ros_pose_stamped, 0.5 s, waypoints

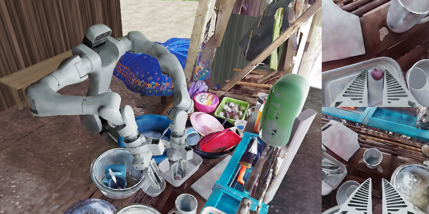R 413 -348 203, 41 8 -91, 31 -95 6, 27. L 410 -146 32, 17 -20 -97, -45 -89 10, 43. Base. Camera 804 -963 1080, -43 70 -56, 85 52 0
right_pose: {position: {x: 0.4131, y: -0.3484, z: 0.2032}, orientation: {x: -0.963, y: -0.161, z: -0.214, w: 0.003}}
right_gripper: {position: 0.0271}
left_pose: {position: {x: 0.4097, y: -0.1463, z: 0.0323}, orientation: {x: 0.965, y: -0.227, z: 0.106, w: 0.077}}
left_gripper: {position: 0.0428}
base: {forward: 0.0000, left: 0.0000, turn_left: 0.000}

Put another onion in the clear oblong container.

right_pose: {position: {x: 0.4130, y: -0.3484, z: 0.2034}, orientation: {x: -0.963, y: -0.162, z: -0.218, w: 0.004}}
right_gripper: {position: 0.0284}
left_pose: {position: {x: 0.4052, y: -0.1467, z: 0.0323}, orientation: {x: 0.965, y: -0.229, z: 0.107, w: 0.076}}
left_gripper: {position: 0.0453}
base: {forward: 0.0000, left: 0.0001, turn_left: 0.000}
